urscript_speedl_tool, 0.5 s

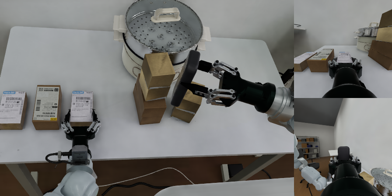R 168 479 386, -97 -1 25, 25 0 97, 62. L -91 873 490, -10 24 97, 99 -1 10, 74. Camera 915, 13 83 54, 99 -16 0

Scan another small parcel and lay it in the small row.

speedl(in_tool([0.000, 0.000, 0.000, 0.00, 0.00, 0.00]), a=5) # right
rq_move(189) # right
speedl(in_tool([-0.028, 0.000, -0.001, 0.01, 0.01, 0.01]), a=5) # left
rq_move(37) # left
